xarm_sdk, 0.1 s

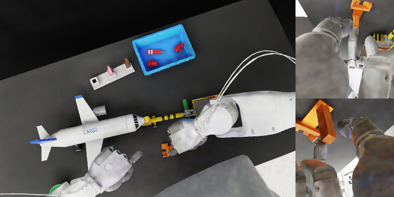R 245 -55 56, -12 2 -99, -20 -98 0, 27, tips -42 -81 195, -38 -115 195, -19 -80 96, 0 -82 92, 20 -87 81. L 253 108 136, -1 -34 -94, 71 -67 23, 26, tips -43 83 195, -40 115 196, -17 78 100, 1 80 93, 21 83 84. Camera 256 60 998, 19 -7 -98, -35 -94 0
right.set_servo_cartesian([245.1, -55.0, 56.1, 180.0, 7.1, -11.6])
right.set_gripper_position(241)
right.move_thumb(-42.2, -81.3, 195.1)
right.move_index(-38.4, -114.6, 194.7)
right.move_middle(-19.2, -79.8, 96.3)
right.move_ring(0.2, -82.1, 92.4)
right.move_little(20.0, -87.4, 80.9)
left.set_servo_cartesian([253.3, 108.0, 135.8, 166.2, 14.6, 43.2])
left.set_gripper_position(226)
left.move_thumb(-42.6, 83.1, 195.1)
left.move_index(-40.0, 115.0, 195.6)
left.move_middle(-16.8, 78.5, 100.1)
left.move_ring(1.1, 79.7, 92.8)
left.move_little(20.9, 82.5, 84.4)

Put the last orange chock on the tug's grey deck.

right.set_servo_cartesian([243.8, -54.1, 52.2, 180.1, 7.3, -11.7])
right.set_gripper_position(231)
right.move_thumb(-42.2, -81.2, 195.2)
right.move_index(-38.3, -114.4, 194.7)
right.move_little(20.0, -87.5, 80.8)
left.set_servo_cartesian([253.2, 108.2, 135.7, 166.2, 14.5, 43.2])
left.set_gripper_position(253)
left.move_thumb(-42.2, 83.8, 194.7)
left.move_index(-39.8, 114.4, 195.4)
left.move_middle(-16.7, 78.4, 100.2)
